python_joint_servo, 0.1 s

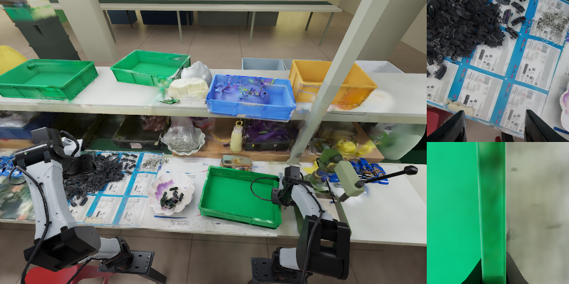R joints -9 80 48 -44 -5 -1, 268 -342 58, 24 4 -97, -13 -99 -8, 10. L joints 34 78 99 -84 6 12, 245 449 301, 43 15 -89, 33 -94 0, 47. Camera -121 -59 880, 68 4 -74, 5 -100 0
right.servo_j([-0.164, 1.397, 0.829, -0.766, -0.080, -0.012])
right.gripper.move(0.010)
left.servo_j([0.586, 1.357, 1.723, -1.467, 0.111, 0.216])
left.gripper.move(0.047)

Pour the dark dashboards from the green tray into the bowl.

right.servo_j([-0.164, 1.398, 0.827, -0.769, -0.088, -0.016])
right.gripper.move(0.000)
left.gripper.move(0.048)
